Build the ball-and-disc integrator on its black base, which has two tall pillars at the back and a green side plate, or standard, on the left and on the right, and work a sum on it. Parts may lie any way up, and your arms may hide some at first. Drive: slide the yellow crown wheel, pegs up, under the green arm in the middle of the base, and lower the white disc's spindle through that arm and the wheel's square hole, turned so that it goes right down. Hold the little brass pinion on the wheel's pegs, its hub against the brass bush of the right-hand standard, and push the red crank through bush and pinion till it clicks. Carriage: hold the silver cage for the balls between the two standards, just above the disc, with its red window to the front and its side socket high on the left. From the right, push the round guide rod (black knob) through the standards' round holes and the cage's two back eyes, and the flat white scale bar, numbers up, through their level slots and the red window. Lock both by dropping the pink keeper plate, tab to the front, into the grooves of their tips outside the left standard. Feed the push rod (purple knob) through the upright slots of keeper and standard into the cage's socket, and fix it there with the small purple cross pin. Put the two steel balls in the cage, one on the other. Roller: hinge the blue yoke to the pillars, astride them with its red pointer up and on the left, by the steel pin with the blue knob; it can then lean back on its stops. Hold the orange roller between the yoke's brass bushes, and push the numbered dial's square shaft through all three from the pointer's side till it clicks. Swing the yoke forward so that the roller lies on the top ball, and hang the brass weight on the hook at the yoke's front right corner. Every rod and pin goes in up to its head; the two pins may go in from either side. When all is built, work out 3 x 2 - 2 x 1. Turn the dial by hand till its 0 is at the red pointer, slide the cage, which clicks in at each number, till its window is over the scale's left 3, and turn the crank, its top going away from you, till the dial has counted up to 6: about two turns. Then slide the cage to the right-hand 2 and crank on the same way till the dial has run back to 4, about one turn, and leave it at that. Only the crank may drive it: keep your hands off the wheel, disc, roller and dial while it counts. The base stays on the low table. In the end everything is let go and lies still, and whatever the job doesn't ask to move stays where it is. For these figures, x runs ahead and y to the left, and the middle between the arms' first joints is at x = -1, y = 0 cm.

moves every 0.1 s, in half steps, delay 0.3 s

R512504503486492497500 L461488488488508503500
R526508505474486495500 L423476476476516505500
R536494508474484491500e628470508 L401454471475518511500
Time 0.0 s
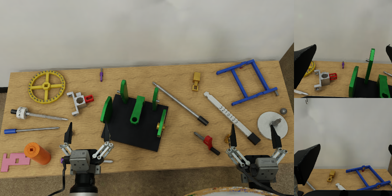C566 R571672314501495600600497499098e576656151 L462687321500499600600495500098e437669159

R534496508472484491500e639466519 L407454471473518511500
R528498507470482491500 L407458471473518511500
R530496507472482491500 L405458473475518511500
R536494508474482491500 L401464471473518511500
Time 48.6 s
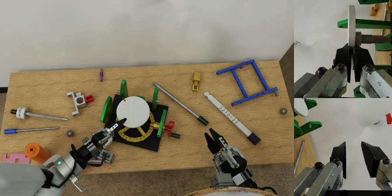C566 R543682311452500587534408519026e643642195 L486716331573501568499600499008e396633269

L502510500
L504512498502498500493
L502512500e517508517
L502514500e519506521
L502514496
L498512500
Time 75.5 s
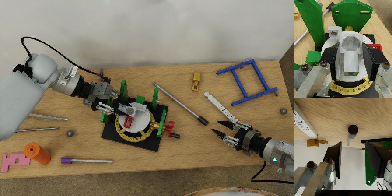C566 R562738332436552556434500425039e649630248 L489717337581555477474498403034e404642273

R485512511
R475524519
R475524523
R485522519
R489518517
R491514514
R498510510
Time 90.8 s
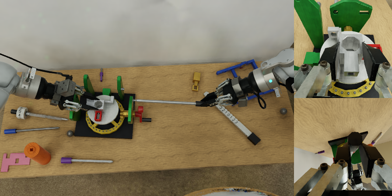C566 R548724346421560489494474404018e629636280 L462718344585553492492498400034e399632272

R482498501
R480500501
R482500501
R482498499
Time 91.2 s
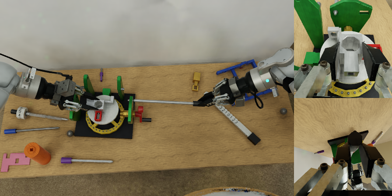C566 R546724347421560488494474404018e628636281 L462718344585553492492498400034e399632272

R482498499
R482498501
R482498501
R480498501
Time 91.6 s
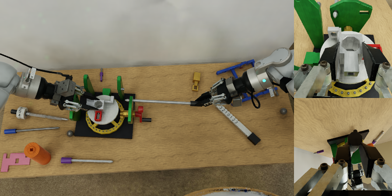C566 R543724347421560489494474404017e628636281 L462718344585553492492498400034e399632272

R482498501
R482498501
R482498501
R482498501
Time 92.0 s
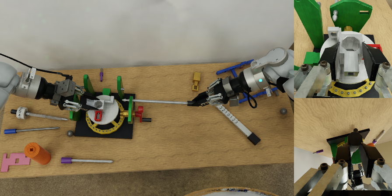C566 R541724347421560488494474404017e627637282 L462718344585553492492498400034e399632272

R482498501
R480496501
R482496501
R482498501
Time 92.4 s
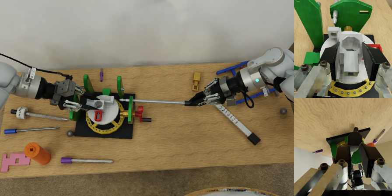C566 R538724347421560488494474404017e626637283 L462718344585553492492498400034e399632272

R480498501
R482498501
R488496499
R492496500
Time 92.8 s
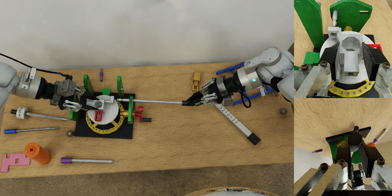C566 R536724347421560488494474404017e626637283 L462718344585553492492498400034e399632272

R494496500
R494498500
R494498500
R496498500
